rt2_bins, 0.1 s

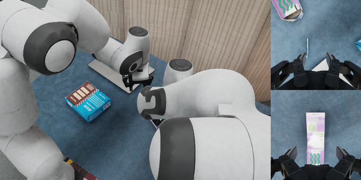R 415 -4 110, 0 0 -100, -90 43 0, 85. L 494 199 93, 1 1 -100, -65 76 0, 46. Camera -62 -162 943, 51 34 -79, 56 -83 0

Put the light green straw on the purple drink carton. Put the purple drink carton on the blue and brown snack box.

0 128 128 128 128 128 128 0 128 128 128 128 128 128 117
